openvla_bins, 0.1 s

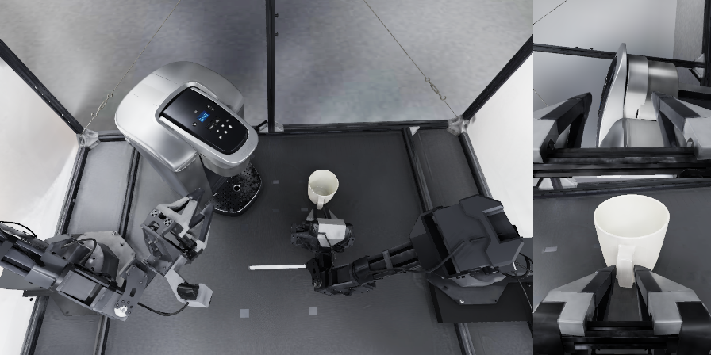R 141 80 821, 5 -72 69, 100 5 -3, 16. L -116 47 583, 55 -75 37, 12 51 85, 59. Camera 841, -2 -44 -90

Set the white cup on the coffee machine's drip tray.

128 128 128 128 128 129 0 128 128 128 128 128 128 254
